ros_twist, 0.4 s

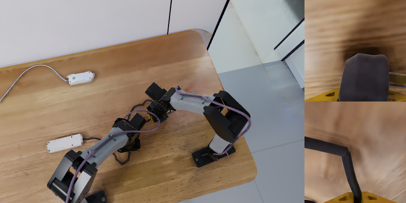R 256 -101 36, 0 40 -92, -98 -20 -8, 5. L 165 47 19, -10 6 -99, -24 -97 -3, 24. Camera 8 -5 942, 34 -13 -93, -36 -93 0

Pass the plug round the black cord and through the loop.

right_twist: {linear: {x: 0.000, y: 0.000, z: 0.000}, angular: {x: 0.00, y: 0.00, z: 0.00}}
right_gripper: {position: 0.000}
left_twist: {linear: {x: 0.005, y: -0.004, z: 0.002}, angular: {x: 0.00, y: 0.00, z: 0.01}}
left_gripper: {position: 0.000}
